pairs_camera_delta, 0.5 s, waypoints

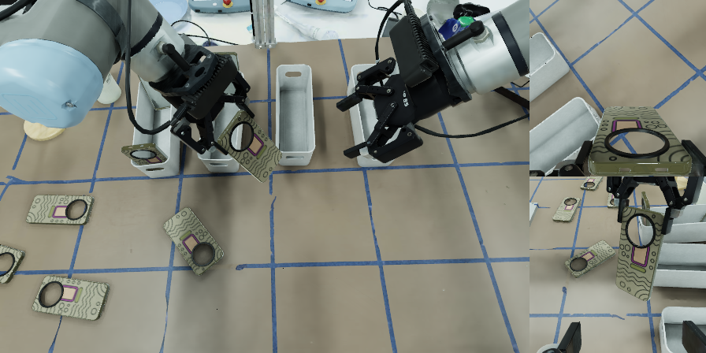R 124 -74 462, -67 32 67, -2 -91 42, 87. L -50 -77 516, 49 44 75, -56 82 -12, 78. Camera 693, -5 -41 -91

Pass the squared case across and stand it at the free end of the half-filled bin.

R: position x=+3 y=-1 z=-3 rotation rx=+0.1 ry=+0.1 rz=+0.0 grip=+1 | L: position x=-70 y=-34 z=+27 rotation rx=+23.9 ry=-1.6 rz=+50.0 grip=-40
